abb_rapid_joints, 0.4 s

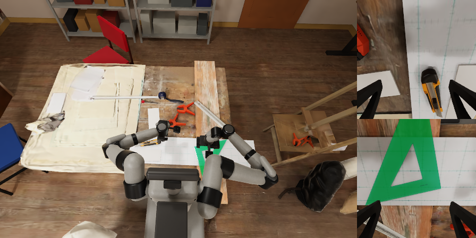R joints -4 74 -6 -141 -24 -50 -91, 309 -187 151, -1 0 -100, 2 100 0, 89. L joints -41 36 -65 -112 -38 61 -81, 420 93 84, 1 6 -100, -100 4 -1, 90. Camera -192 -17 1304, 52 1 -86, 3 -100 1
T_ROB_R: MoveAbsJ [-3.9,74.2,-6.5,-140.7,-23.7,-50.2,-91.3], vmax, fine, tool0;
T_ROB_R: g_MoveTo 89.1;
T_ROB_L: MoveAbsJ [-41.3,35.7,-64.7,-111.5,-37.7,60.8,-80.6], vmax, fine, tool0;
T_ROB_L: g_MoveTo 89.9;

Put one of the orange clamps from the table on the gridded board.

T_ROB_L: MoveAbsJ [-41.4,26.9,-60.0,-101.2,-35.1,55.5,-80.6], vmax, fine, tool0;
T_ROB_L: g_MoveTo 90.0;
